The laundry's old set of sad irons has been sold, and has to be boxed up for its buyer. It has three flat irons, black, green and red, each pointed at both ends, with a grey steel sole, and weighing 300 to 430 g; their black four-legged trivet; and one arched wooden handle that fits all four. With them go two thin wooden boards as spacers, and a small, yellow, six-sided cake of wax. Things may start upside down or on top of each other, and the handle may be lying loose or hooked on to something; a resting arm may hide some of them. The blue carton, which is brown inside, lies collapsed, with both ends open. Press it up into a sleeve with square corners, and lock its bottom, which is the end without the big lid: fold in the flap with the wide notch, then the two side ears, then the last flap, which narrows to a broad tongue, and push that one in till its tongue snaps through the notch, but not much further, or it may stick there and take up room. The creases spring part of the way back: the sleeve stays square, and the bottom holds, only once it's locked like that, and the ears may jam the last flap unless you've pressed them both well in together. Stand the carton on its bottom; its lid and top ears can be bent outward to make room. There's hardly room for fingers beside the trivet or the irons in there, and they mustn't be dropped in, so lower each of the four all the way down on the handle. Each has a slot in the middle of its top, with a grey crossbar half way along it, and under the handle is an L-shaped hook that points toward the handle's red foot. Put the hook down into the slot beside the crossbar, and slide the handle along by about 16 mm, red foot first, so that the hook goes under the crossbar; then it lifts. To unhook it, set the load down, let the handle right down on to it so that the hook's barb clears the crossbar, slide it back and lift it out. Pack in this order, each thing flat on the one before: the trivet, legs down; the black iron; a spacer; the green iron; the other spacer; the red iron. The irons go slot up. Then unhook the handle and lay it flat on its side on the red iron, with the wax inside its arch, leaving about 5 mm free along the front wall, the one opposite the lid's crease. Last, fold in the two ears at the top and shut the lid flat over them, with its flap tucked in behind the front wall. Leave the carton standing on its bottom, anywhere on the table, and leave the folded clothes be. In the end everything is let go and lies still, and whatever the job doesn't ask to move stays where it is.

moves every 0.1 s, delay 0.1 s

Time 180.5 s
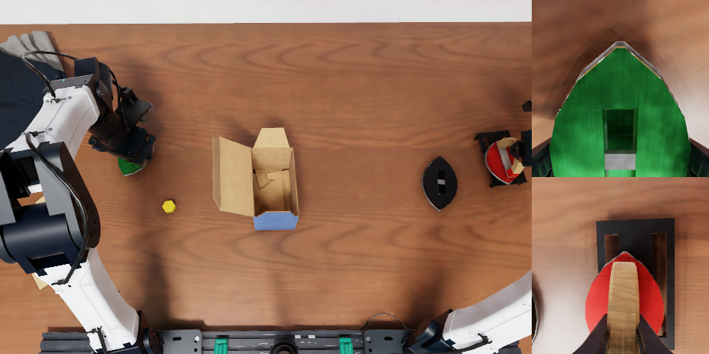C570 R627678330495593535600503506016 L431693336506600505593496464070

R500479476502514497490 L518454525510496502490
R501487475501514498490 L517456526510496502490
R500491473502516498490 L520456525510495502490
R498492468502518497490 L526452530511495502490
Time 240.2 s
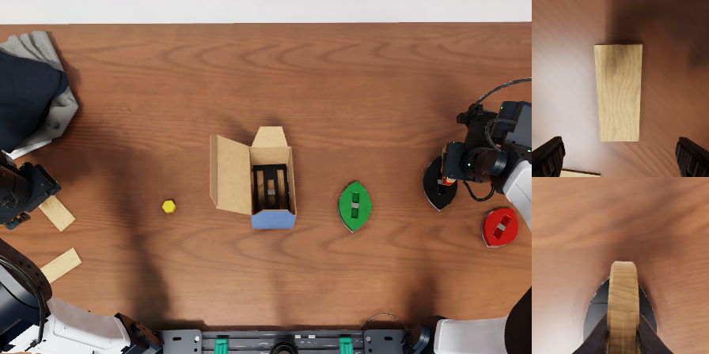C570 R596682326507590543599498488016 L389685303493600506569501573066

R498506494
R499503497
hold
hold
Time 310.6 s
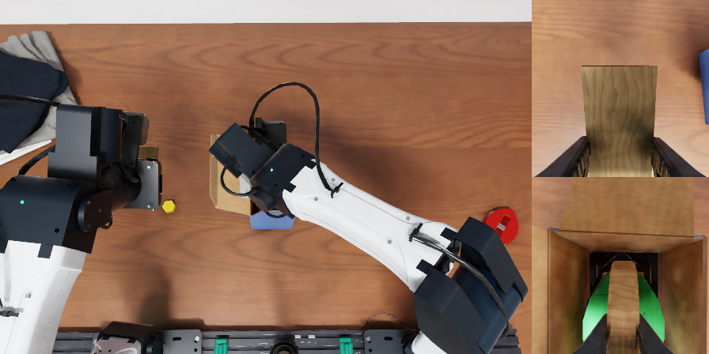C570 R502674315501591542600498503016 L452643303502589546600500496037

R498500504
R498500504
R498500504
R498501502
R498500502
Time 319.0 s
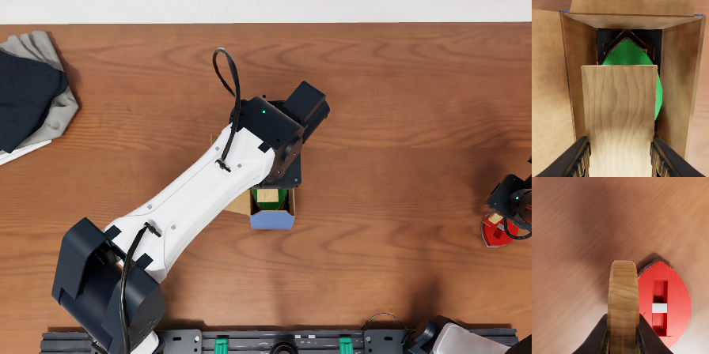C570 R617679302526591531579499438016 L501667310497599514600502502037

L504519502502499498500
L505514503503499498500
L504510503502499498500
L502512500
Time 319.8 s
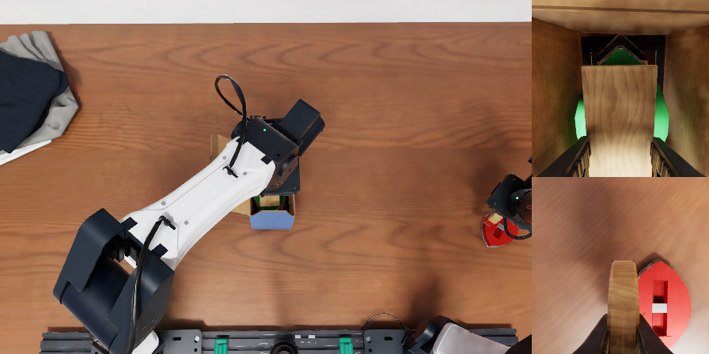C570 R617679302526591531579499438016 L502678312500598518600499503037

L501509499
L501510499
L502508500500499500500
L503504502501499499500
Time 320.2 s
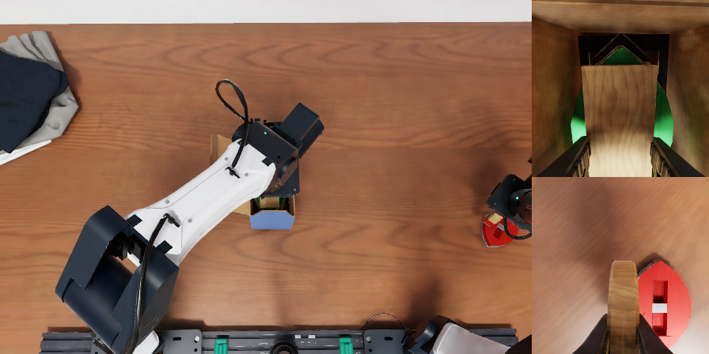C570 R617679302526591531579499438016 L502680312500598518600499503037

L503502501
L502502500
L501502499
hold
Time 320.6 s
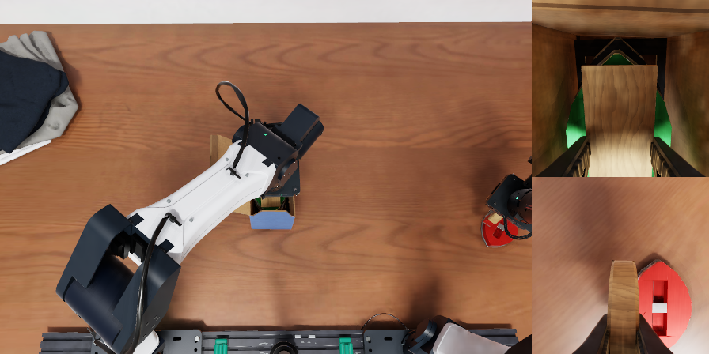C570 R617679302526591531579499438016 L503681312501598519600498503037

hold
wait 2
L502501498499500500500
L503501497498501499500
L502503497
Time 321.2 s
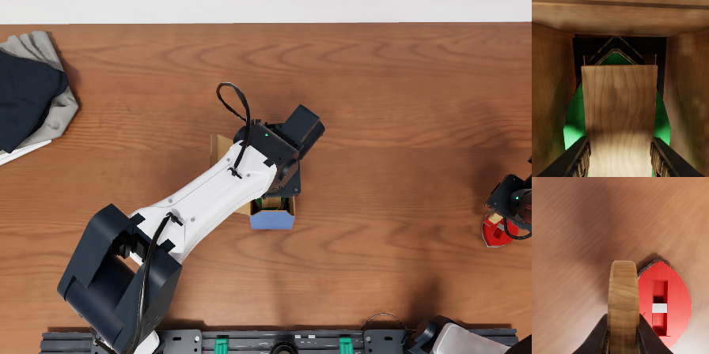C570 R617679302526591531579499438016 L503681312501598519600498503037

L501504498498501500500
L500506498497500501500
L500507498497500501500
L500506498
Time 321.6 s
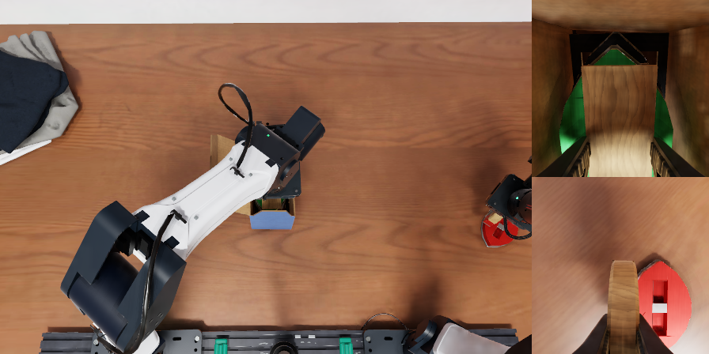C570 R617679302526591531579499439016 L503682312501599517600499503037

L500500500500500500500
hold
L500499500
L500498500
L500497500
L500496500
L500495500
L501495500
L501494501
L501494501500500499514
L502493501500500499511
L501493501500500499505
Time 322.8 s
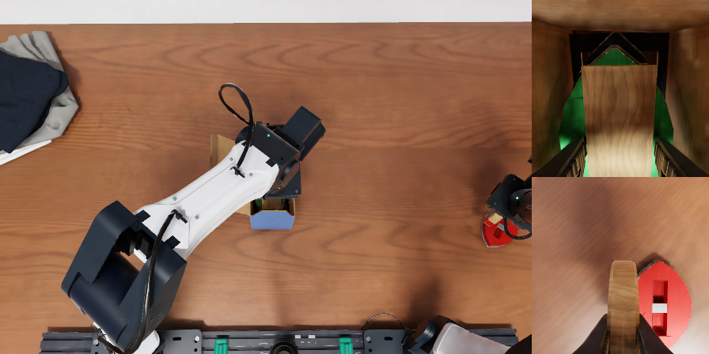C570 R617679302526591531579499439016 L503682312501599517600499503044

L501493501
L501493501
L501493501
L501493502
L501494503
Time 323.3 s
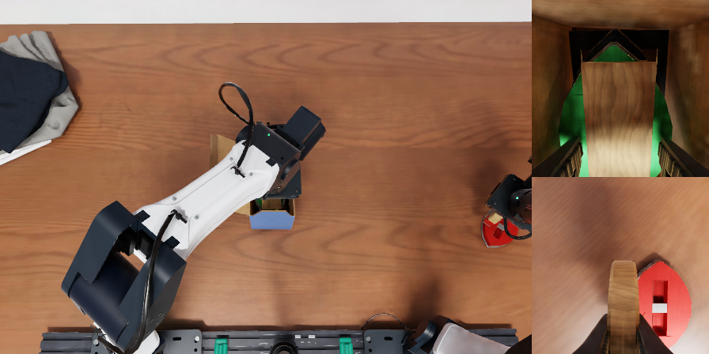C570 R617679302526591531579499439016 L503682311500599516600499503046

L502495504
L501496503
L501496503
L500497502
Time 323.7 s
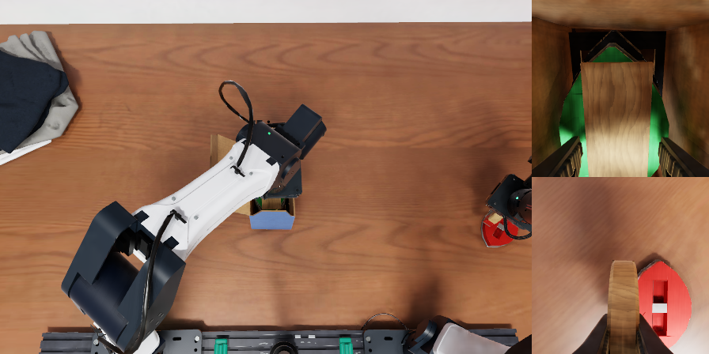C570 R617679302526591531579499439016 L504681312501599516600499503046

L501497502
L500498501
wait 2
L500474500
L500450499
L495433503503499499500
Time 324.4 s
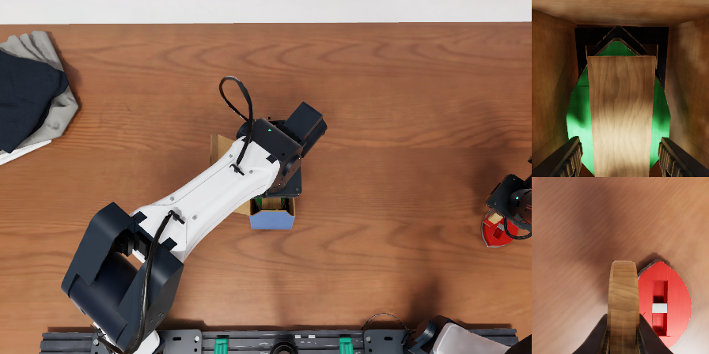C570 R617679302526591531579499439016 L503678311499599514600501503046

L489428504505498497500
L473435501504495498500
L460443500503492499500
L455462499503491500500
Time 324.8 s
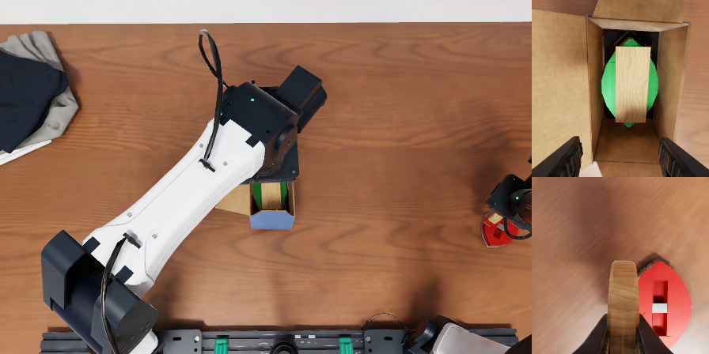C570 R617679302526591531579499439016 L498655310499599515600500507046

L457476500503491499500
L456485497501491501500
L466495495499493502500
L465504493498493502500
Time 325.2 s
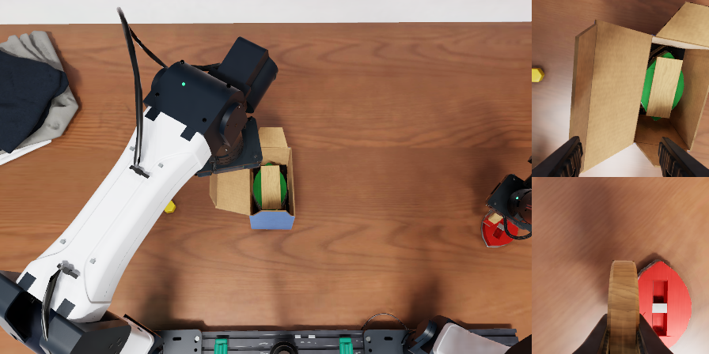C570 R617679302526591531579499439016 L484644311500598519598497519046

L461511491498491502500
L453513490497489503500
L466510493499492502500
L471519495499493502495
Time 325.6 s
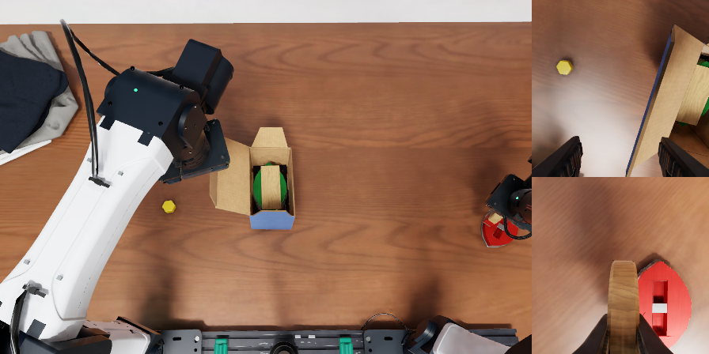C570 R617679302526591531579499439016 L472645309496598517595498530046

L471529495498493502495
L465536492497491502500
L473528492497494502500
L479531492498496502500
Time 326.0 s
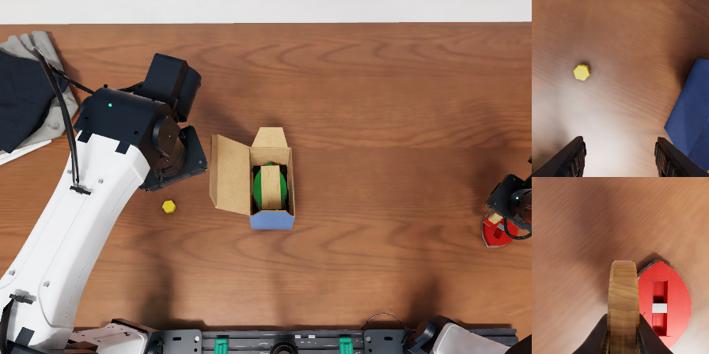C570 R617679302526591531579499439016 L463652308495598517592498539042

L482537494499497501500
L479545492497496502500
L483536491496497502500
L485535491496497502500
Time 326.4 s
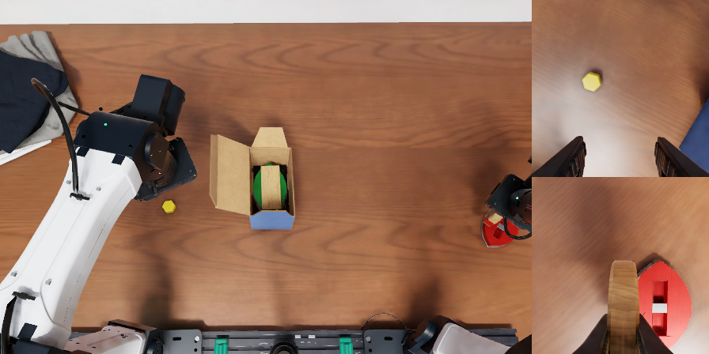C570 R617679302526591531579499439016 L457662308494598518590498544042

L485535493498497502500
L484537491497497502500
L485533490496498502500
L488528491497498502500
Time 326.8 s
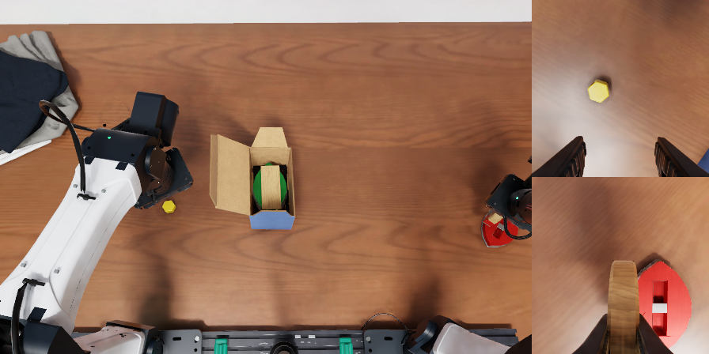C570 R617679302526591531579499439016 L454671308493598518588498547042

L489525491497499501500
L490523490496499502500
L491521491496499502500
L493520492496499501500
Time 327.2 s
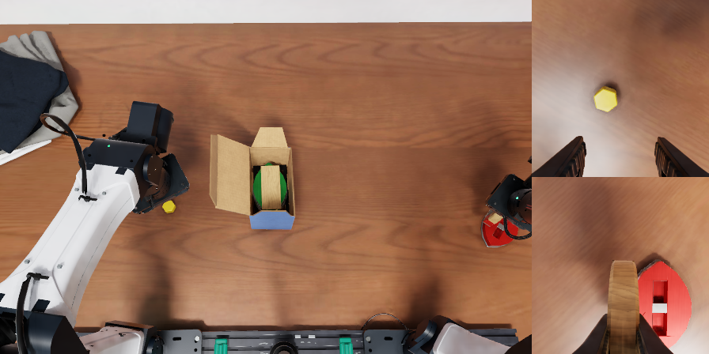C570 R617679302526591531579499439016 L452676307493598518587498548042

L492521491496499501500
L492522490495499502500
L493522490495499502500
L494520491495500501500
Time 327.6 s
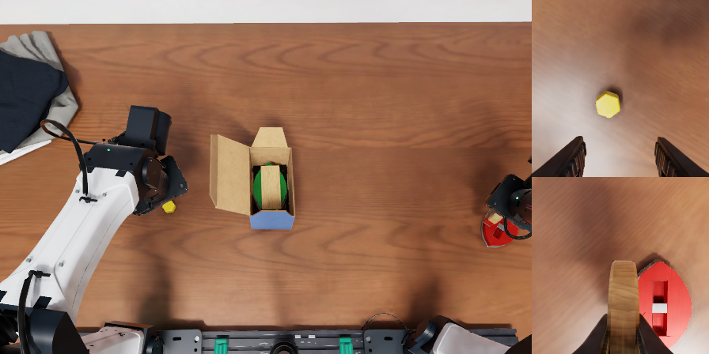C570 R617679302526591531579499439016 L451678308492598519587497549042

L494518490495500501500
L495516490495500501500
L496515490495500501500
L496514491495500501500
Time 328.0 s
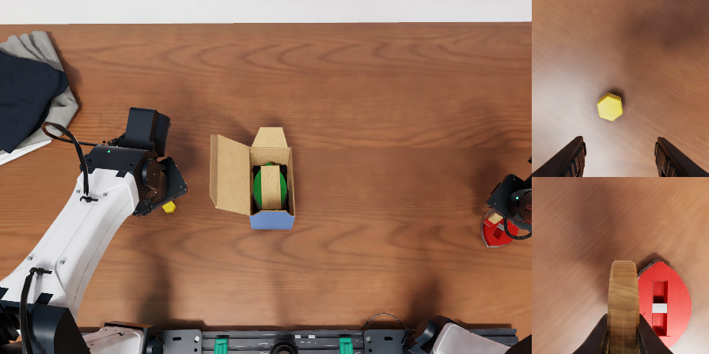C570 R617679302526591531579499439016 L450679307492598519587497550042

L496514491495500501500
L497511493496500501500
L498506496
L499503499
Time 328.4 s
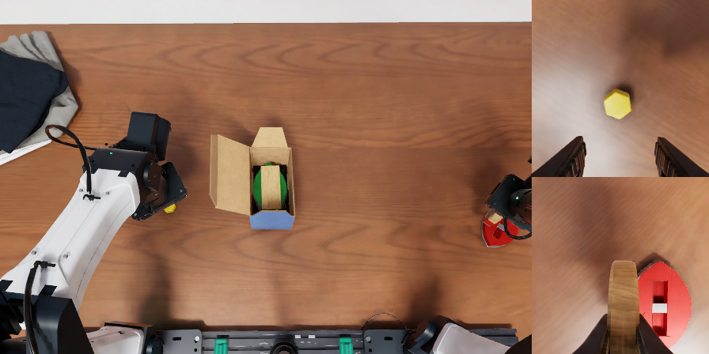C570 R617679302526591531579499439016 L449682305492599515587500550042

hold
hold
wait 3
R509502496
R516504492
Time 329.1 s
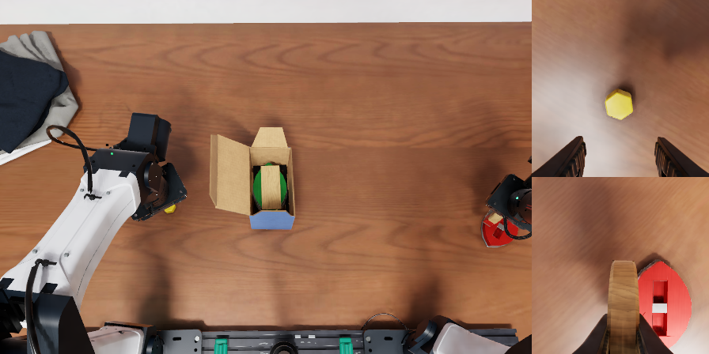C570 R617679302526591532579499438016 L449683305491599515587500550042

R519506490501500500490
R515507492
R510506494500498500490
R508505495
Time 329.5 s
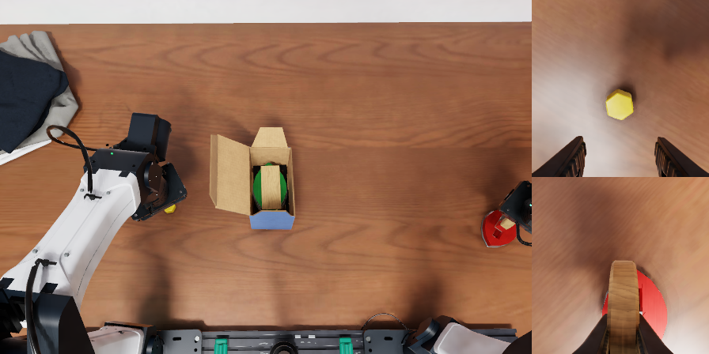C570 R623680300528591532577498436016 L449683305491599515587500550042

R505504497
R502506498
R500508499
R500510499
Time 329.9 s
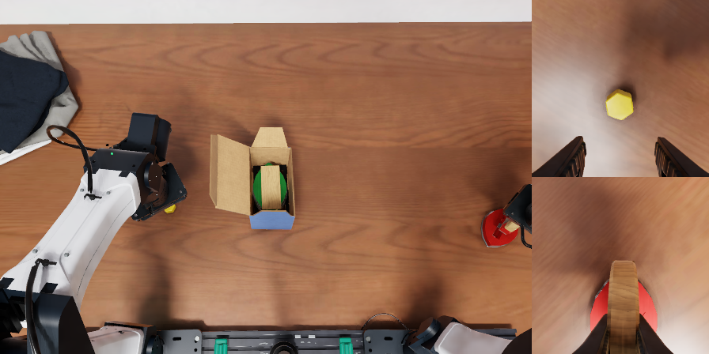C570 R625681299528590532578498437016 L449683305491599515587500550042

R500511498
R500508499
R499505499
R499502499
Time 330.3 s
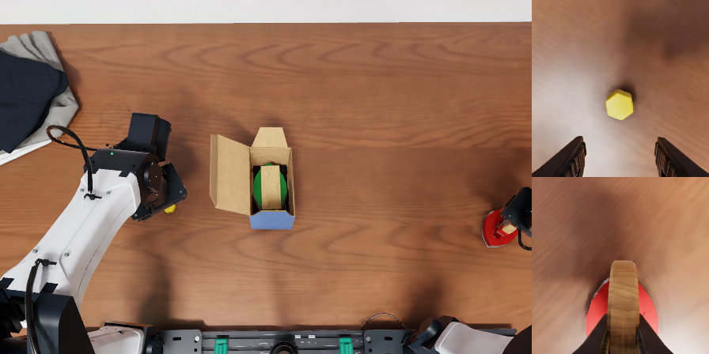C570 R626684298528591532578498438016 L449683305491599515587500550042

hold
hold
hold
hold
hold
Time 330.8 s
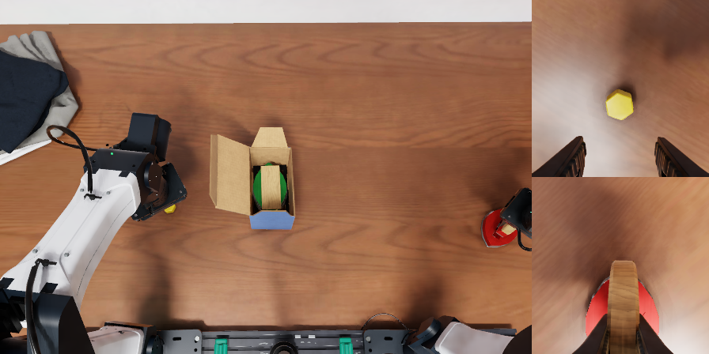C570 R626684298527591532578498438016 L449683305491599515587500550042

R500500501501500500490
R501500501
R500503500
R499506499499500501490
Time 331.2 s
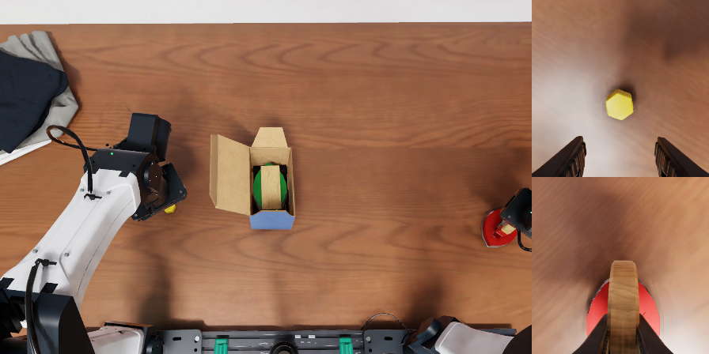C570 R626684298527591533578499438016 L449683305491599515587500550042

R499506498
R499507499498500502490
R499508498497500502490
R499507499
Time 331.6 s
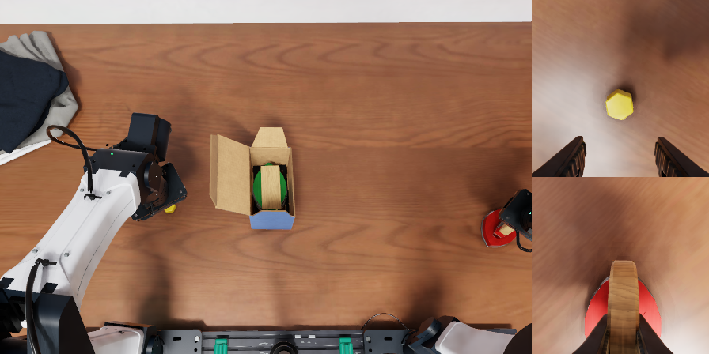C570 R625686298526591532578499438016 L449683305491599515587500550042

R499507499498500502490
R499507499498500502490
R500500500500500500490
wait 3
R499500499
R498500498
R497501496
R496501495500500499490
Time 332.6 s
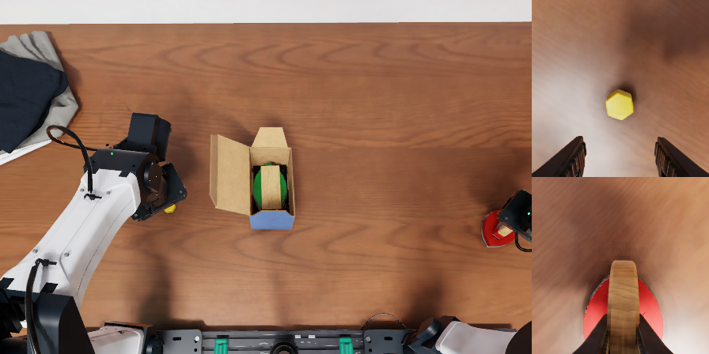C570 R625687298525592531578499438016 L449683305491599515587500550042

R494500493
R492500491
R494500492
R494500492
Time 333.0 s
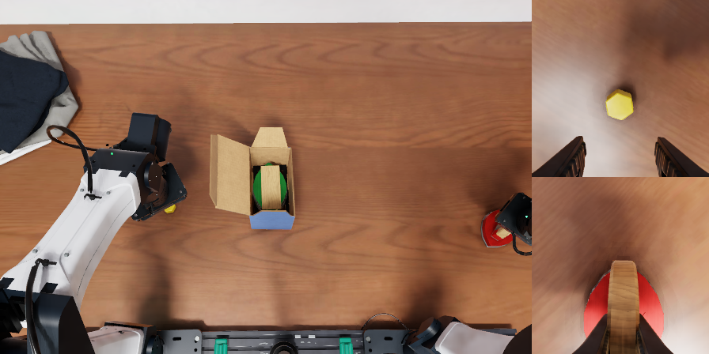C570 R624687297526591532578499438016 L449683305491599515587500550042

R493500491
R494500492
R495500494
R497500495
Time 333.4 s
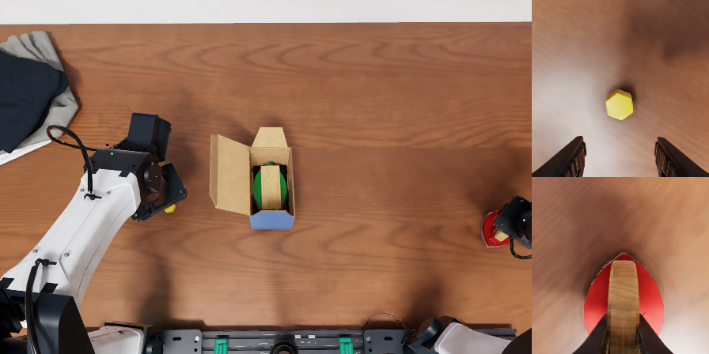C570 R623687295526591532579499438016 L449683305491599515587500550042

R497500496
R497500496
R497500496
R497500496
R498500498
R499500499
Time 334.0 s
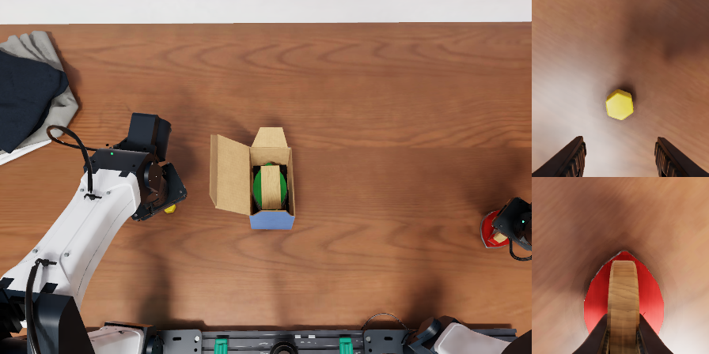C570 R622687295526591531579499438016 L449683305491599515587500550042

R501499499
hold
L499511495497498500500
L498522490494496501500
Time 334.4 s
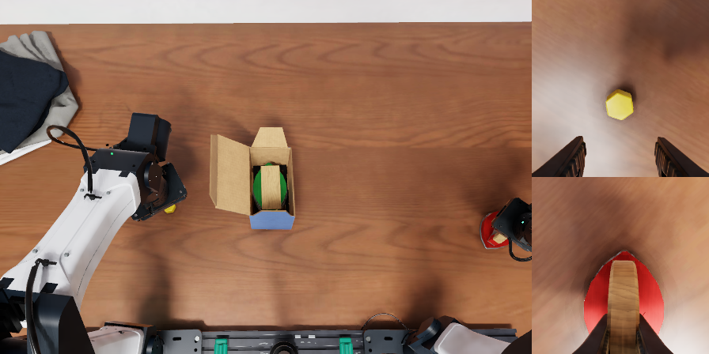C570 R622687294526591531579499438016 L449683305491599515587500550042

L498520490495496501500
L498519494497493501500
L498517500500491501500
L498518499499491501500
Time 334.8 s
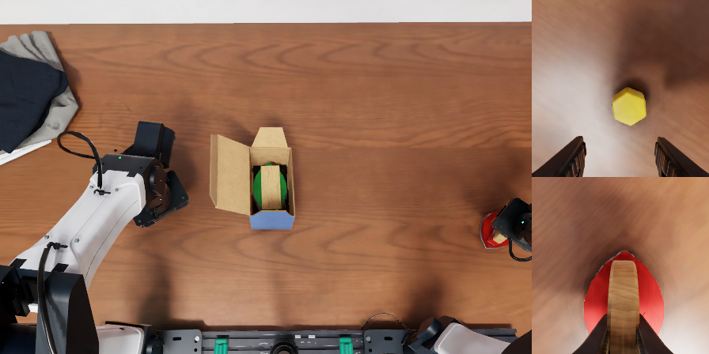C570 R622687294526592531579499438016 L449690303490599510585503552042

L498516500500491500500
L499512504502492500500
L499508504502493500500
L499507501501495501500
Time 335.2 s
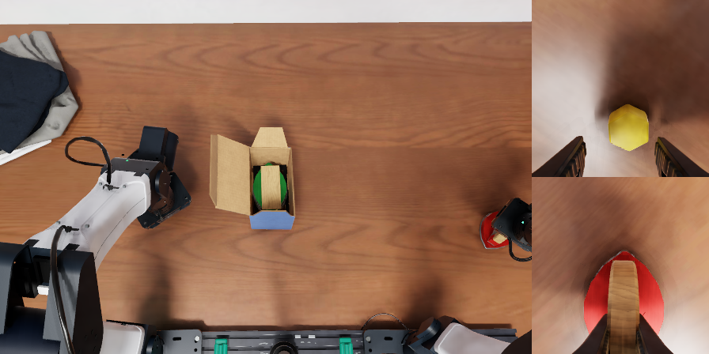C570 R622687294526592531579499438016 L448695304490599510581503558042

L499508500501497501500
L499509500
L499507499
L500503502500498500500
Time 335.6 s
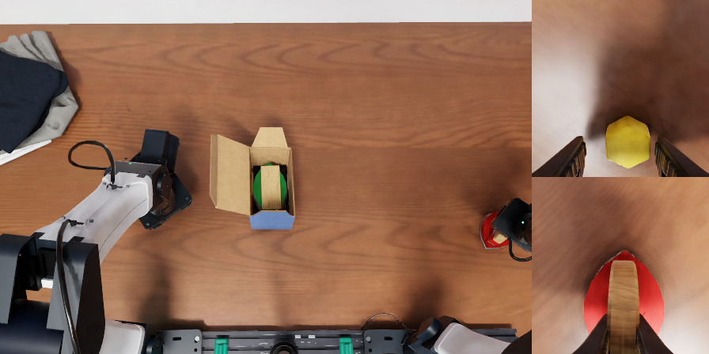C570 R622687294526592531579499438016 L448698304489599511580502560042

L500500505502498500500
L500499506
L500499505
L500499502
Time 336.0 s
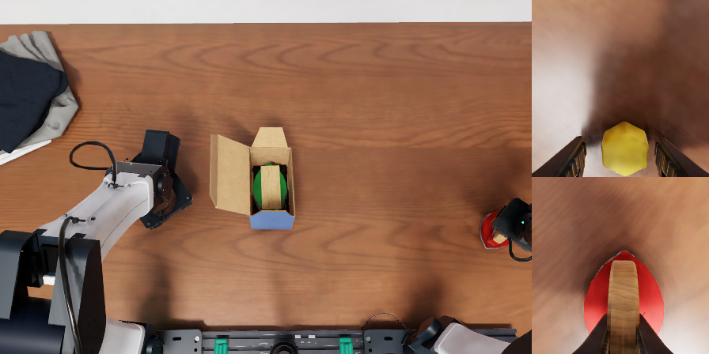C570 R622687294526592531579499438016 L448699305489599512580502560042

L500499502
L500499502
L500499502
L500499502
L500499502
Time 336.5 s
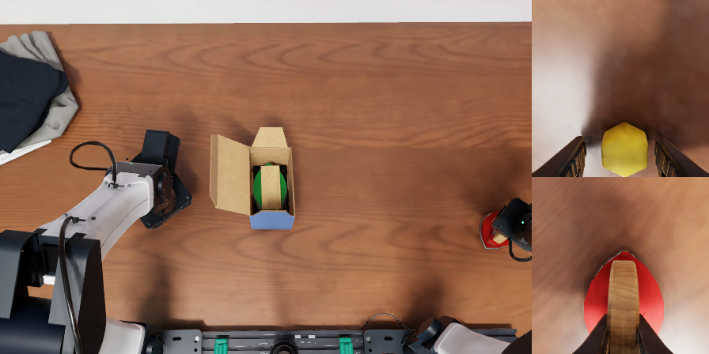C570 R622687294526592531579499438016 L448699305489599512579502561042

L500499502
L500499502
L501499502
L501499502
L500499502
L500499502
L500499502
L500499502
L500499502
L500499502
L500499502
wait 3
L501499500500501500475
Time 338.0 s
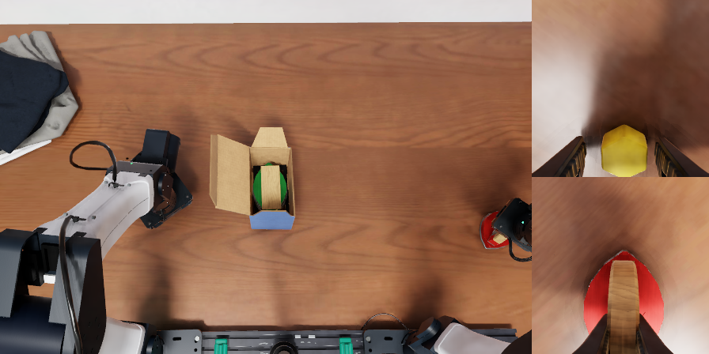C570 R622687294526592531579499438016 L448699305489599512579502562042

L501499500500501500475
L500499500500500500489
L500499500500500500495
L500499500500500500495
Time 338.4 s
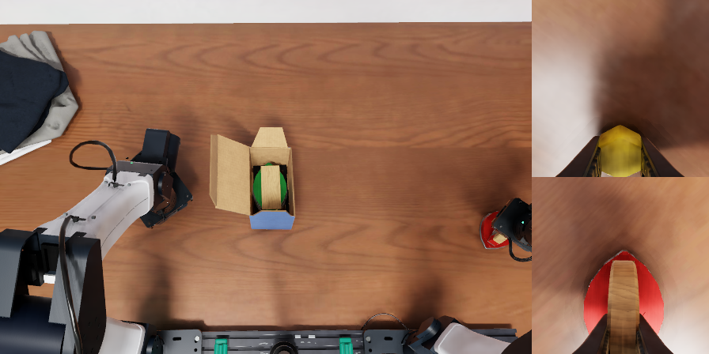C570 R622687294526592531579499438016 L448699306489599512579501562023

L500500499500500500495
L500500499500500500505
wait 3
R501476510505498496490 L500479499501503500500
R502453519509497492490 L501459499502506500500
R490450521508494494490 L502451504507509499500
R480453524507491495490 L504454510511512499500
R470462520504490498490 L504464504508514499500
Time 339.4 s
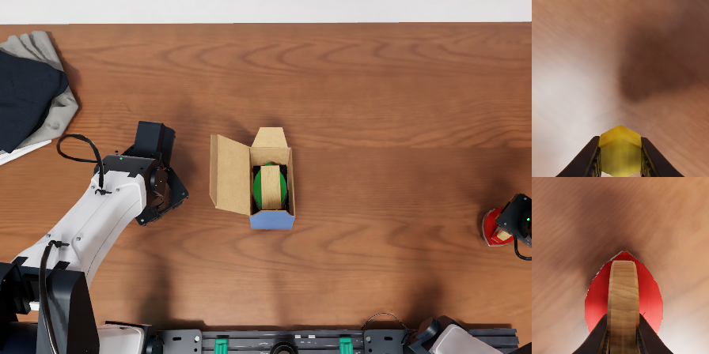C570 R619679295525591533581499441016 L448688305489598515582500558023

R475473515503493499490 L504475500504512499500
R475476515504494498490 L505474501505513499500
R471476516504494498490 L506471501506514499500
R464476516504493499490 L506467501507515499500
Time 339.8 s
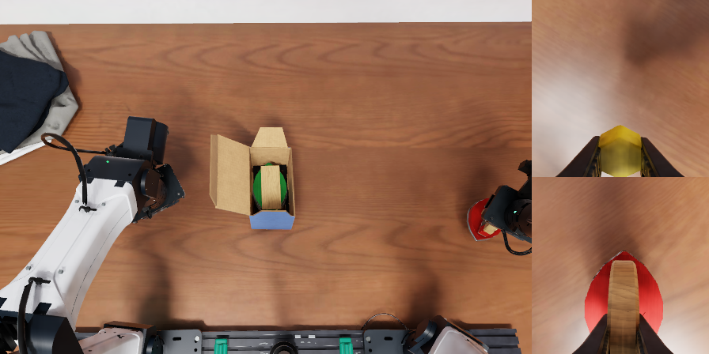C570 R608674297519592533587499451016 L448680305490597520588499548023

R473478515505495498490 L506472503506513499500
R474478515505495498490 L506473502506513499500
R470478515505495498490 L506473500505514500500
R464477516505493498490 L506468500507515500500
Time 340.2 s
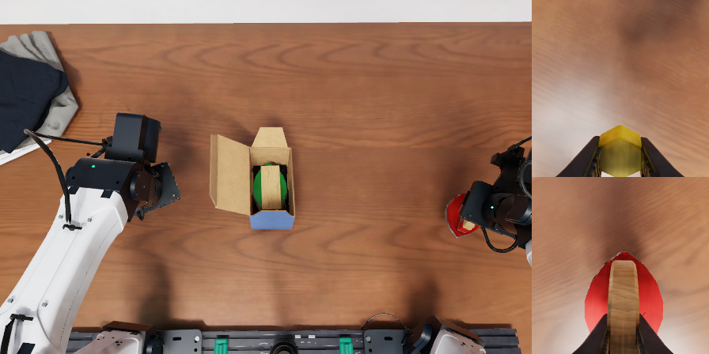C570 R596671299514593534592500461016 L449672305492596526593498538023

R472478515506495498490 L506472501507513500500
R473478515506496498490 L506472500506513500500
R470478514505495498490 L507472499505514500500
R463478515505493498490 L507468500507515500500
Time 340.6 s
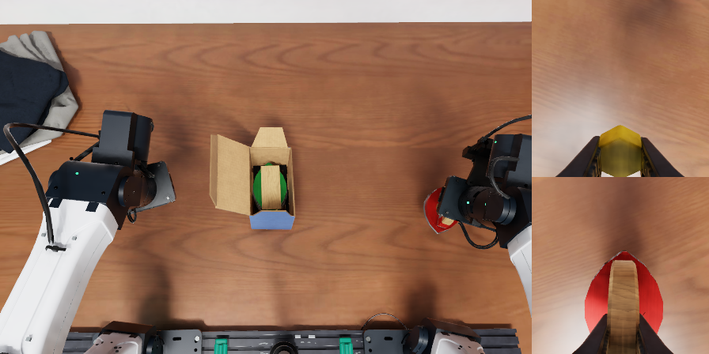C570 R584668301510593534596500471016 L449664304494595531596498527023

R471479514505495499490 L507472501507513500500
R471480514505496499490 L507473500506513500500
R468480514505496499490 L507474499506513501500
R461481515504494499490 L507471499507514501500
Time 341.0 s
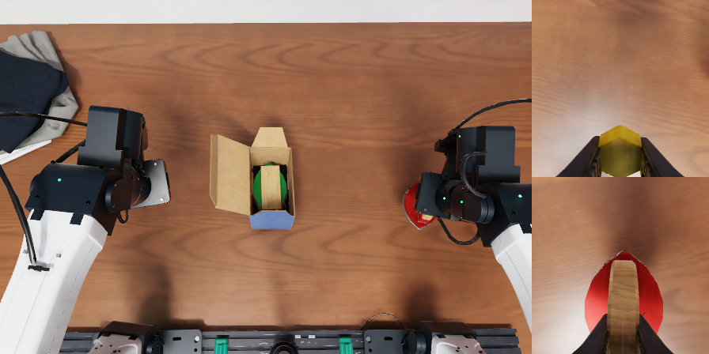C570 R573664302507593536598500481016 L450656305496593537599498516023

R469484514504496499490 L507474499506512500500
R469485514504497499490 L507476499505511500500
R467484514504497499490 L507479498505511501500
R460483516504496499490 L507478498505511501500
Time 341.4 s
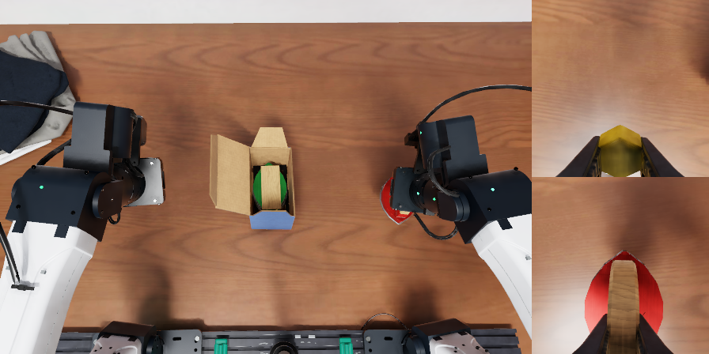C570 R561661304503593536600500491016 L450649305497591542600501506023

R468485515504498500490 L507480498505510500500
R468485514504499500490 L507486499504508499500
R466484514504498499490 L507492499502506499500
R459482516505497500490 L506494498501504498500
